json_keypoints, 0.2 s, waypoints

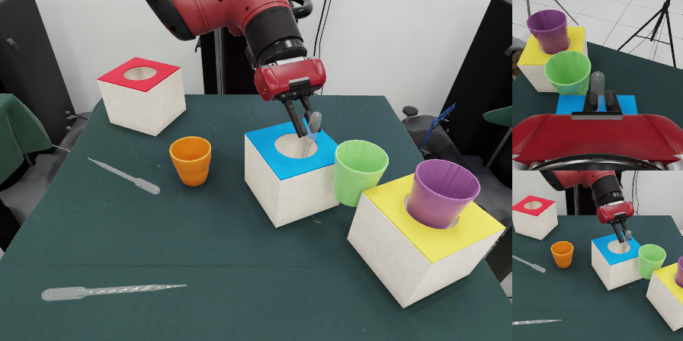R 646 70 172, 77 33 -55, 39 -92 0, 9. Camera 1070 -35 458, -75 5 -66, 4 100 2
{"arm": {"points": [554.2, 30.4, 238.1, 640.6, 83.0, 171.9, 651.9, 56.4, 171.9]}}

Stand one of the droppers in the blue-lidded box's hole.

{"arm": {"points": [554.3, 32.5, 236.8, 637.4, 93.7, 171.1, 656.1, 49.3, 171.0]}}
